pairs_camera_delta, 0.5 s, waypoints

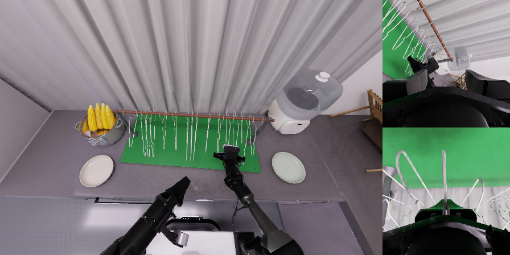R 211 128 761, 14 -41 90, -99 -13 9, 2. L -28 176 406, 59 -52 62, 35 -52 -78, 60. Camera 865, 0 -53 -85

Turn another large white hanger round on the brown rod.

R: position x=+0 y=-3 z=+3 rotation rx=+1.3 ry=-1.0 rz=-0.7 grip=-2 | L: position x=+0 y=+0 z=+0 rotation rx=+0.0 ry=+0.0 rz=+0.0 grip=+1
